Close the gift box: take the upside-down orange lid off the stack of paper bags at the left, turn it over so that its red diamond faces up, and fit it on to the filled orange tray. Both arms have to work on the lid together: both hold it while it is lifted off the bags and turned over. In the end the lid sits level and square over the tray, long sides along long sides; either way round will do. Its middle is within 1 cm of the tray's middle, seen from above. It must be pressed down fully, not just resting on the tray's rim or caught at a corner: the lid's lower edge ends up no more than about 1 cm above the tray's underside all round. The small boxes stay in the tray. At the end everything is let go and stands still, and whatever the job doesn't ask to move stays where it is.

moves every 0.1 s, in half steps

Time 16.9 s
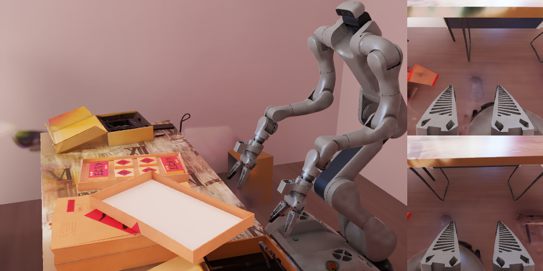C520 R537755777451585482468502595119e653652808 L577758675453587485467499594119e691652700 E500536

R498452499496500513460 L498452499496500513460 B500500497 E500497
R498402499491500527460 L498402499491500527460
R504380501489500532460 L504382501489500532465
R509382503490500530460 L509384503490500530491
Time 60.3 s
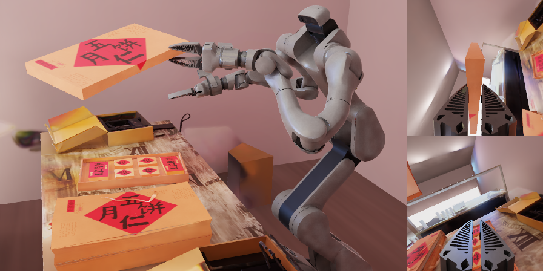C520 R459638771403520483492538592021e623637776 L469570663403497523502597524038e582612583 E500536

B506479499
B506479499
B507479499
B507479499
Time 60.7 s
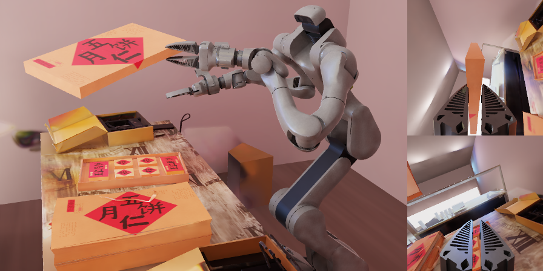C520 R456638775403520483492538592021e621637780 L466570667403497523502597524038e579612587 E500536

B507479499
B507479499
B507479500
B507479499
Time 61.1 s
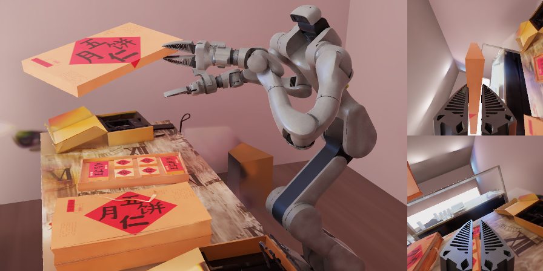C520 R453638780403520483492538592021e617637784 L463570672403497523502597524038e576612592 E500536

B507479499
B507478499
B507478499
B507478499
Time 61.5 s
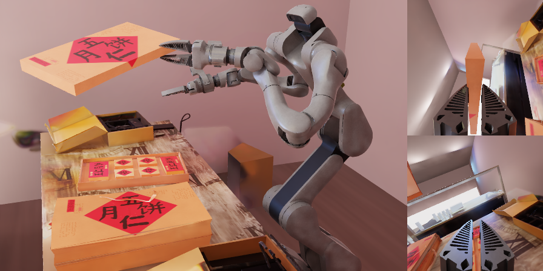C520 R450638783403520483492538592021e615637788 L460570676403497523502597524038e573612595 E500536

B507479499
B507479499
B507479499
B507479500
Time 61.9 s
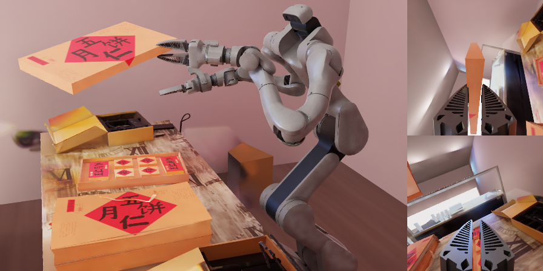C520 R447638788403520484492538592021e611637792 L457570680403497523502597524038e570612600 E500536

B507479499
B507479499
B507479499
B507479499
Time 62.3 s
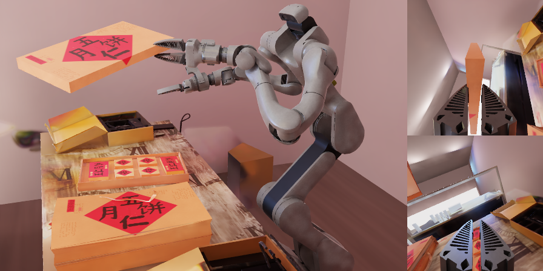C520 R444638792403520484492538592021e608637796 L454570684403497523502597524038e567612604 E500536

B507479499
B506479499
B505483499
B504488500
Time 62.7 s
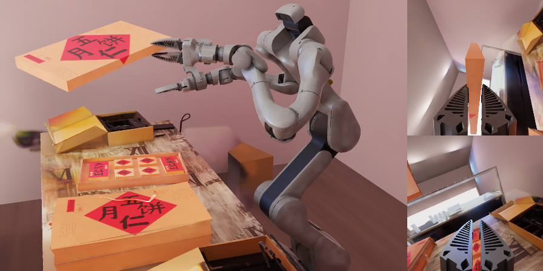C520 R442638796403520484492538592021e606637800 L451570688403497523502597524038e564612608 E500536

B503493500
hold
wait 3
L498502499e497500501
L487506501495498502490e497500503
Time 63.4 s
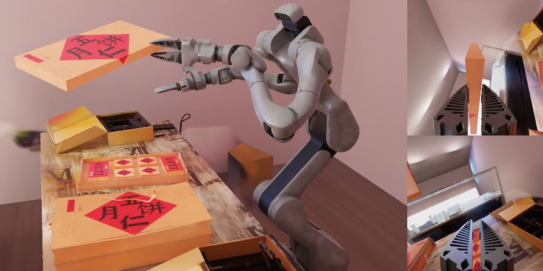C520 R441638797403520484492538592021e605637801 L450570689403497523502597523038e563612609 E500536

L471514504490498505490e497504503
L458520510485500507490e498506506
L448532515480500508490e500508506
L440552525478502507490e499512508
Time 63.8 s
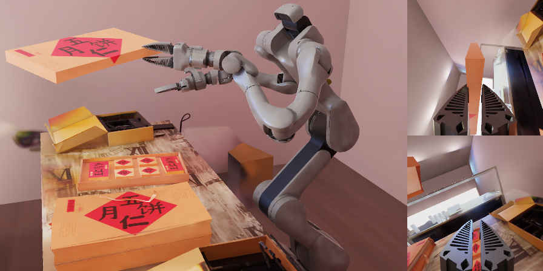C520 R441638797403520484492538592021e605637801 L441575691403494523497599512038e563614610 E500536

L436562529476506508490e501514509
L434580540474510507490e504514508
L440606552473514505490e503516510
L450628560473520503490e502518511
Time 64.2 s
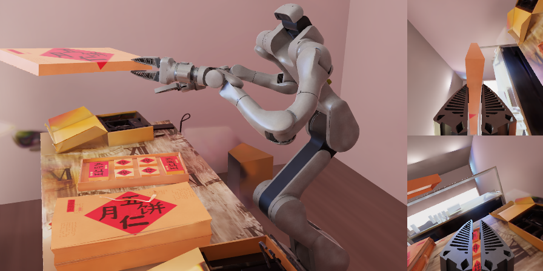C520 R441638797403520484492538592021e605637801 L428591699405493532491599494038e563616612 E500536

L461646565476524502490e505518510
L477664568479528499490e504518512
L498678570482530496490e503518514
L518686566486532493490e503518514
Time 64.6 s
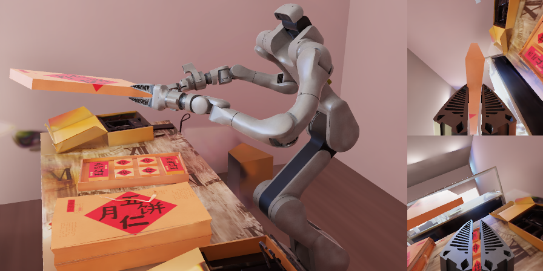C520 R441638797403520484492538592021e605637801 L425623713414499551489598482038e563620614 E500536

L537686561491534490490e503518514
L556680551497534486490e504516512
L570670541500532483490e504516512
L578654531504528482490e504516512
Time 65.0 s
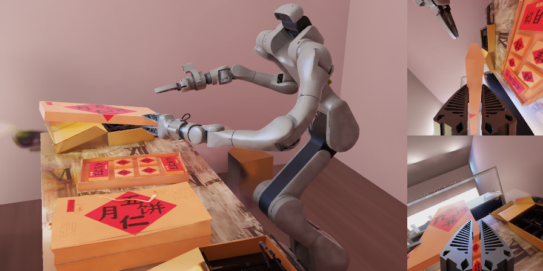C520 R441638797403520484492538592021e605637801 L436657723428507569493598483038e564623616 E500536

L582634522506526483490e504514512
L580614515507522481490e505512510
L574592508508518484490e504510508
L564568505509514486490e504508508
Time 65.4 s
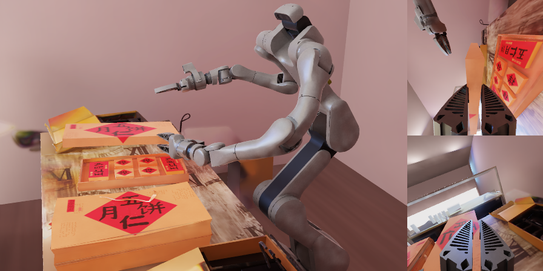C520 R441638797403520484492538592021e605637801 L451678725440511579502599488038e565625618 E500536

L547548500506510489490e502506505
L529528502505506493490e501504503
L514512503e501502503
L506504502
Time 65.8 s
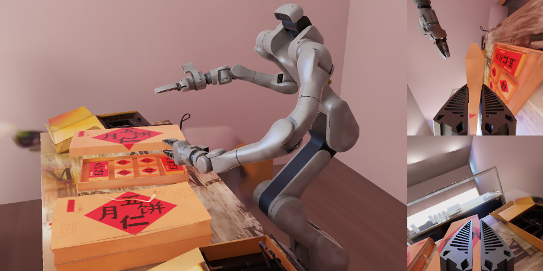C520 R441638797403520484492538592021e605637801 L456683725443511581506599491038e565626619 E500536

hold
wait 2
L501510503499500497490
L500520500
L500528500
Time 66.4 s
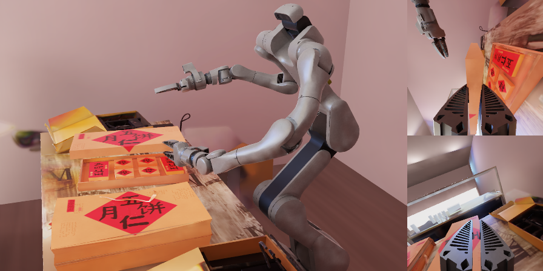C520 R441638797403520484492538592021e605637801 L456686725443512581507599490038e565626620 E500536

L500528500497502497490
L500526500
L498522499499500497490
L498524499499500497490
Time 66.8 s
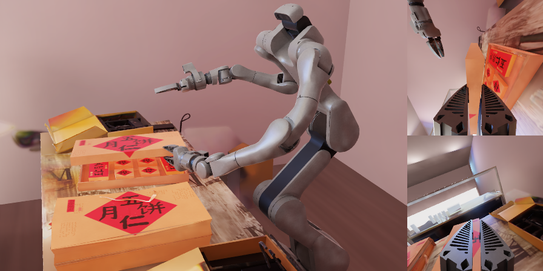C520 R441638797403520484492538592021e605637801 L456691725443514581509599489038e563627622 E500536

L500524500497500497490
L498524499
L498526499499502497490
L498526499499502497490
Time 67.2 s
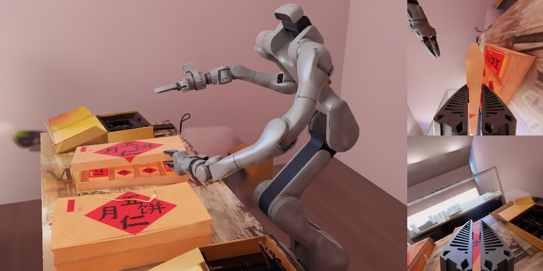C520 R441638797403520484492538592021e605637801 L456697724444517581511599488038e561627624 E500536

L498524499497500497490
L497516501
L498512499500500496490
L498508499
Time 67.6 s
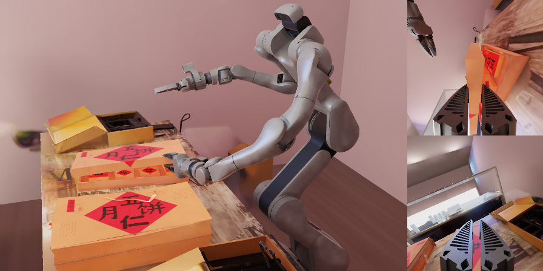C520 R441638797403520484492538592021e605637801 L456700724445519581513598486038e560627626 E500536

L496506500
L504504500
L513502499500498500490
L520504497
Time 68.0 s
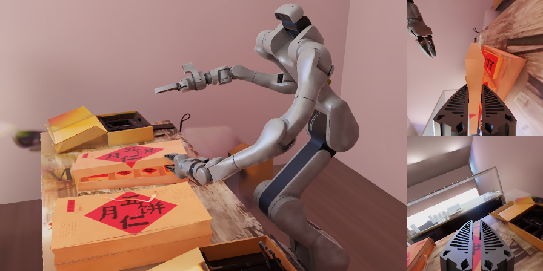C520 R441638797403520484492538592021e605637801 L458701725445519581514598487038e561628625 E500536

L518504492500496500490
L514502492502494501490
L513502494
L507504494504496500490
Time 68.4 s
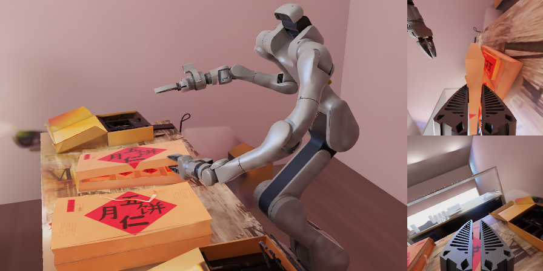C520 R441638797403520484492538592021e605637801 L461702724443518580514598488038e564629624 E500536

L501506492507496498490
L498510493510496497490
L501512498511498498490
L500510500507500498490
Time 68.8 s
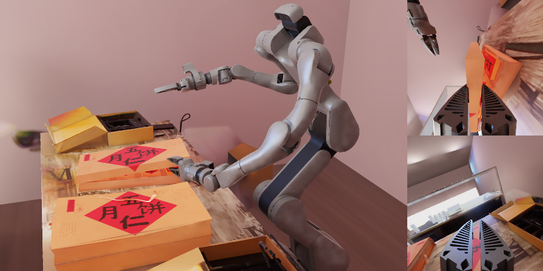C520 R441638797403520484492538592021e605637801 L461704723441514580515599494038e563631627 E500536

L500510500504500500490
L500508500506500500490
L500508500507500498490
L499506502
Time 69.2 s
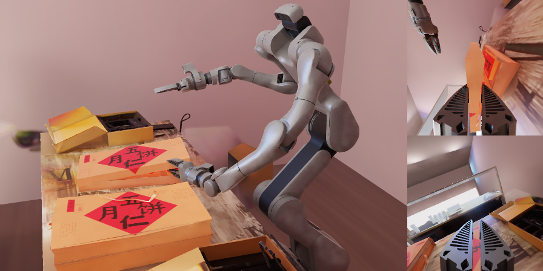C520 R441638797403520484492538592021e605637801 L461705722441511580516599498038e561631630 E500536

L499506502
L499506502502500501490
L499506502
L499504502
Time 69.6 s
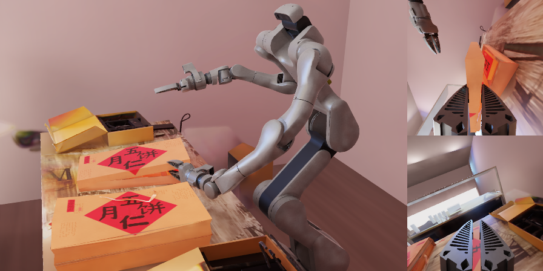C520 R441638797403520484492538592021e605637801 L461707722441510580516599500038e559631633 E500536

L499504502502502501490
Le484498520
L499502504
L499502502
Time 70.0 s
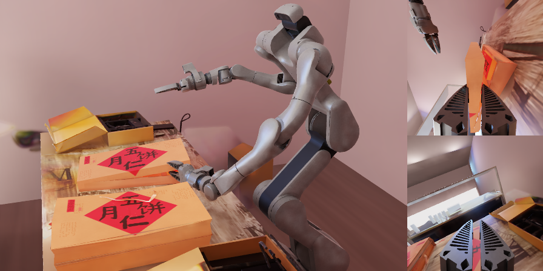C520 R441638797403520484492538592021e605637801 L461708722441509580516599500038e557631636 E500536

L499502502
L499504502
hold
L497504501
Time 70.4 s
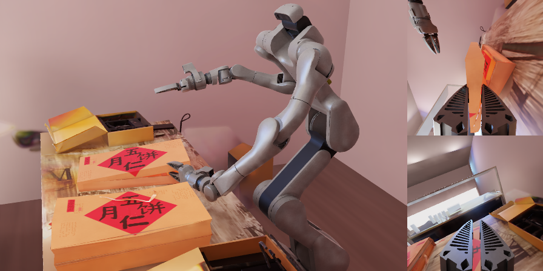C520 R441638797403520484492538592021e605637801 L461709722441509580516599501038e556631638 E500536

Le486496520
L497502501
L496502499
L496502499e490500520
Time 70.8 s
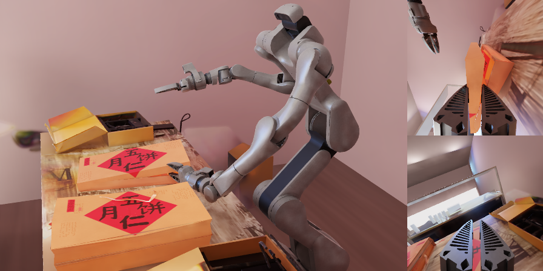C520 R441638797403520484492538592021e605637801 L461710723441509581516599501038e554630640 E500536

Le494500517
L496498500
L496498499
L496498499
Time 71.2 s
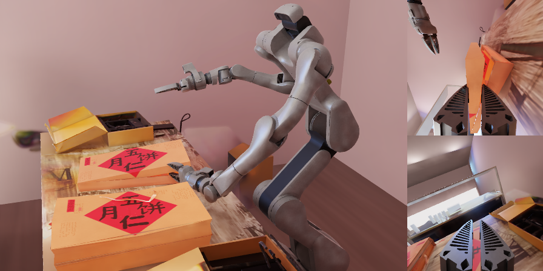C520 R441638797403520484492538592021e605637801 L461710723442509581516599500038e553630641 E500536

L497498497e499502508
L496498499
Le501504509
hold
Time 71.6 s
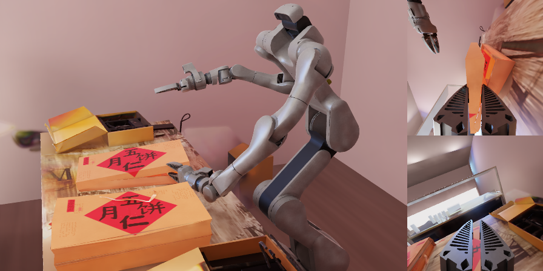C520 R441638797403520484492538592021e605637801 L460709722441509580515599500038e553630640 E500536

L504502501
L506502502
L504502501
Le500504511
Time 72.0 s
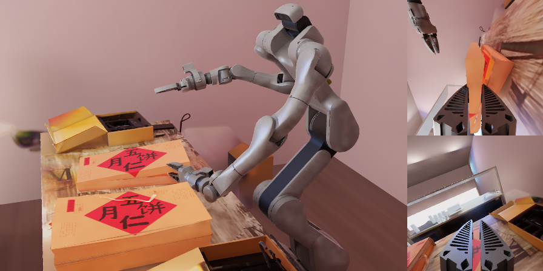C520 R441638797403520484492538592021e605637801 L461710723442509581516599500038e553630640 E500536

Le500504511
hold
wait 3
R494510498498500499500e495504496 Le493498514
R479538492497502497500e479518488 Le493498514
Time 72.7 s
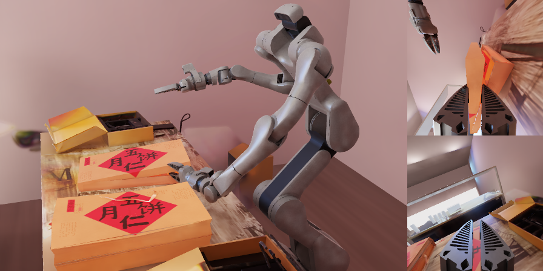C520 R440641796403520484493539592021e603638800 L461710723442509581516599501038e553630641 E500536

R457576478495502492500e455534477 L496498499
R432608458494502487500e429546467
R416632426497498484500e406552459 L503504499e500504511
R406644392501494481500e390552451 L501504498e500504513
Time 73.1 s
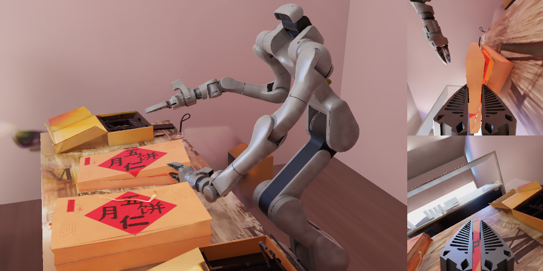C520 R427665784406530483497541591021e590646793 L461710723442509581516599500038e552629641 E500536

R400642362508490479500e377546446
R399630341516484480500e370536443
R403610336523480485500e368524442
R411588348530480488500e373512445
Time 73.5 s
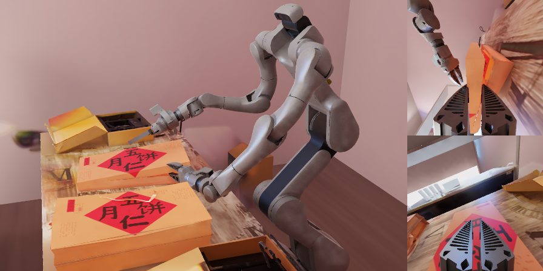C520 R411693752414546477491530595021e567652782 L461710723442509581516599500038e552629641 E500536

R419566368537482492500e382500450
R427540398537484497500e396492457
R437522428534486500500e413488465
R448508455529490502500e434488476
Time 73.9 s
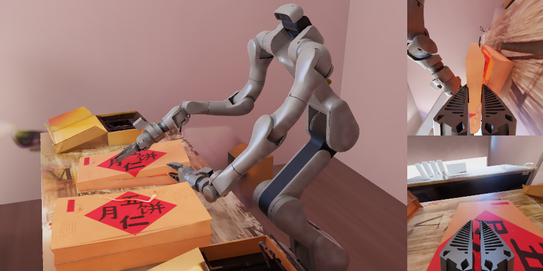C520 R399703733418554480480506598021e549652774 L461710723442509581516599500038e552629641 E500536

R465500479518494503500e459490485
R483496494508498503500e483496494
R494500498
hold
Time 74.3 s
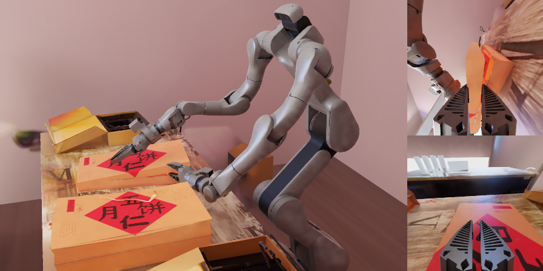C520 R396703731418554482479500598021e545651773 L461710723442509581516599500038e552629641 E500536

hold
R499496497
R499496497
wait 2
R498508499500500500479 Le496500511
R498518499500500500479 Le496500511
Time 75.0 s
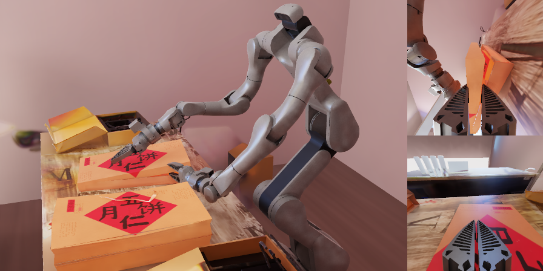C520 R395704731418554482479500598003e545651773 L461710723442509581516599501038e552629642 E500536

R500526500500500500495 L496498499
R503526499
R503518497 L504500501502500501514
R503510497 L503498499502500501508
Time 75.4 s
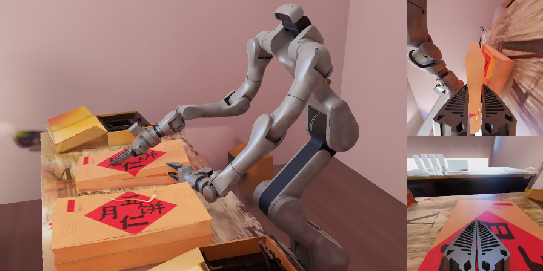C520 R395707731418554482479500598000e545651772 L460709723441508581515599501038e551629642 E500536

R503506497 L504500501500502500508e509504493
R503504497 Le509504488
R503504497 L513510494
R503504499 L516510487
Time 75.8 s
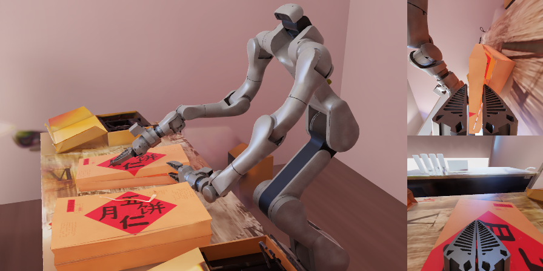C520 R395708731418554482479500598000e545651772 L461709723442508581515599501045e552630641 E500536

R503504499 L513508477
L513510477
L515508478
L515506476
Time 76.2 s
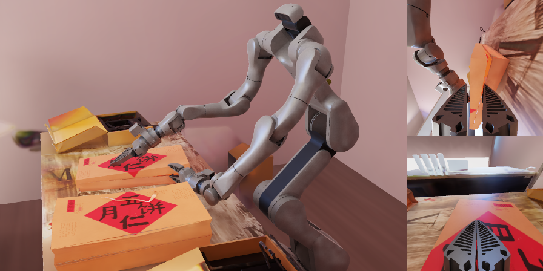C520 R395708731418554482479500598000e545651772 L462709718442508581515599501045e553630639 E500536

L515496476
L515488478
L511486476
L508484477
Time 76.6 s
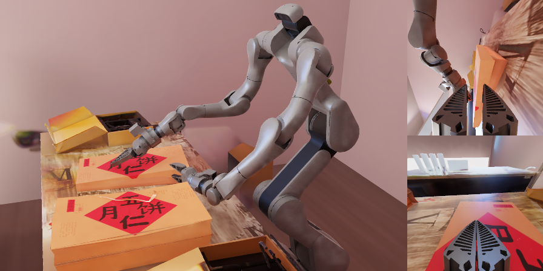C520 R396708731418554482479500598000e545651772 L465707715443508581515599500045e557629632 E500536

L507480481
L507476481
L507478481
L507478481
